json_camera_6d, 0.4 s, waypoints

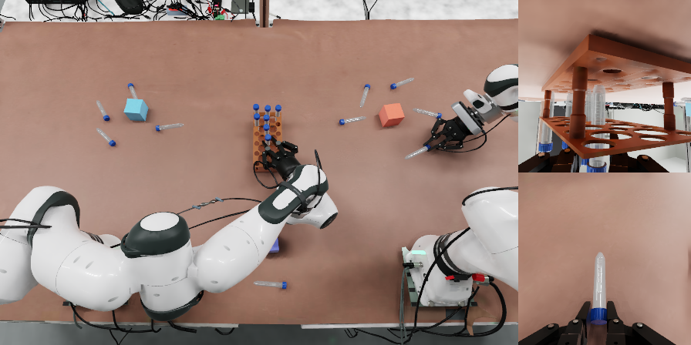R 615 -95 1121, -63 53 56, -43 -85 32, 20. L 34 -104 1074, -48 -68 55, -87 47 -16, 29. Camera 1045, -1 -35 -94
{"right": {"position": [0.615, -0.095, 1.121], "rotation": [-0.644, 0.038, -0.764, -0.428, -0.845, 0.319], "gripper": 0.020}, "left": {"position": [0.034, -0.104, 1.074], "rotation": [0.150, 0.558, 0.816, -0.866, 0.472, -0.163], "gripper": 0.029}}

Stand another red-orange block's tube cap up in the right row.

{"right": {"position": [0.614, -0.093, 1.121], "rotation": [-0.646, 0.038, -0.762, -0.428, -0.845, 0.321], "gripper": 0.000}, "left": {"position": [0.032, -0.105, 1.072], "rotation": [0.142, 0.556, 0.819, -0.866, 0.471, -0.169], "gripper": 0.029}}
